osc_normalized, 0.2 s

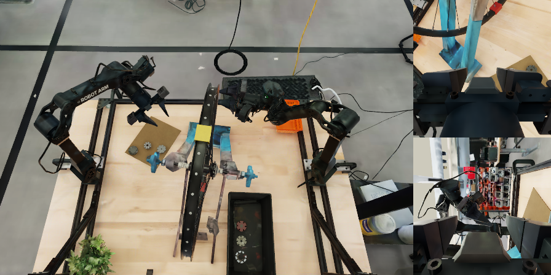R 263 -65 213, 15 99 1, 0 1 -100, 66. L 174 162 196, -34 -56 -76, -56 77 -31, 50. Camera -290 -5 1033, 42 0 -91, 0 -100 1

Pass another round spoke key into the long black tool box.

[0.000, 0.000, 0.000, 0.000, 0.000, 0.000, -0.65, -0.050, 0.201, -0.255, 0.295, -0.273, -0.234, -0.27]
